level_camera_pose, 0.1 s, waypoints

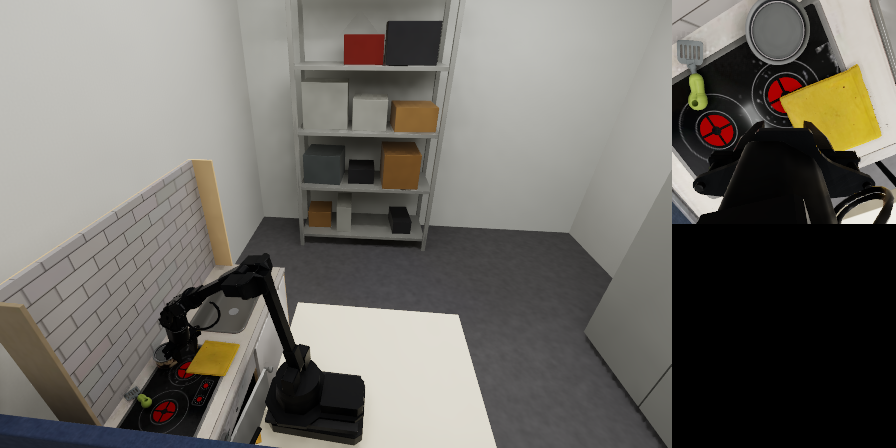R -392 719 570, -6 100 0, 55 3 83, 37. Camera 806, 0 50 87, 100 0 0
R402680393494600500555503583037

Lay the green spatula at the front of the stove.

R397682387494600501549502587036
